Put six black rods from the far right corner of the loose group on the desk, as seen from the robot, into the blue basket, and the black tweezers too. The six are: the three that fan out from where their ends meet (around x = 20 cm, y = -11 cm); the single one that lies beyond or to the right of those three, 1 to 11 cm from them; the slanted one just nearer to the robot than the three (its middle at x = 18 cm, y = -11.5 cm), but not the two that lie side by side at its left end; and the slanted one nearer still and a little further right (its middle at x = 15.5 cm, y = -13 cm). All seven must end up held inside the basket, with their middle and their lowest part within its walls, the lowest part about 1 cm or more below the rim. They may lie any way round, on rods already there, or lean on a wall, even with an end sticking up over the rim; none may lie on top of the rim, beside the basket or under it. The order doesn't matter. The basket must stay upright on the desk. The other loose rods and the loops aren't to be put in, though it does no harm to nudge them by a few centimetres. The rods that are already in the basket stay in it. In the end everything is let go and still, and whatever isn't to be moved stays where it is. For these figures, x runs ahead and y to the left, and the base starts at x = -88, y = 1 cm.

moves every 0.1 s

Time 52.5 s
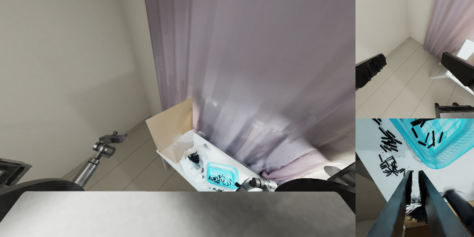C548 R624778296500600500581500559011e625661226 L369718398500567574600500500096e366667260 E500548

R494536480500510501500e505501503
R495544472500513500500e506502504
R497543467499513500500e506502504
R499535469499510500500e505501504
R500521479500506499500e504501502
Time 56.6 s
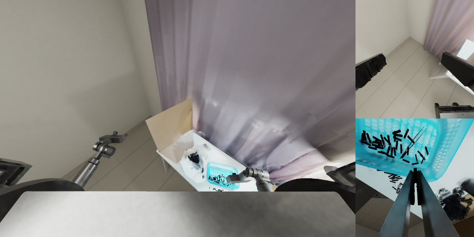C548 R618777312499600500600501506004e620665240 L369718398500567574600500500096e366667260 E500548

R497512504500504500497e502502510
R495523508500507500497e505504518
R495531510500509501497e507505525
R497534510500511501497e508504529
R500533508500512500497e508504530
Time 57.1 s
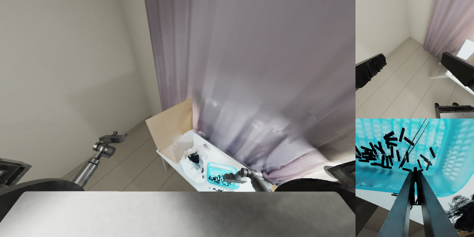C548 R616791316499600500599501489004e622667250 L369718398500567574600500500096e366667260 E500548

R502531506500511499497e509503530
R504526504499511499497e508501527
R505519502499509499497e506501521
R504511502500505500497e504500512
R502503501e501500503
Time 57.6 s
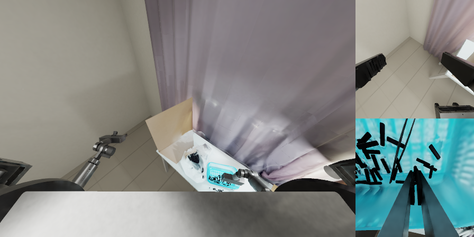C548 R618802318500600500596500474004e625667261 L369718398500567574600500500096e366667260 E500548

hold
hold
hold
hold
R500500500500500500514
R500499500500500500509
